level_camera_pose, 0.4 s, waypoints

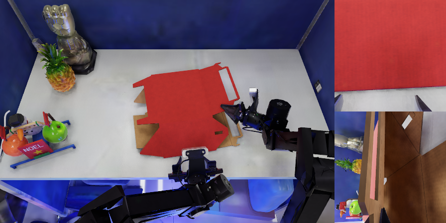R 204 758 480, -77 24 59, 34 94 5, 3. L 85 806 308, -7 48 87, 100 -2 9, 68. Camera 846, 0 85 52, 100 0 0
R551690370423524559534594505003 L521702327493548587600498509068

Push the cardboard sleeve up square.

R551689370424526560537593506000 L522704326486547587599499516069
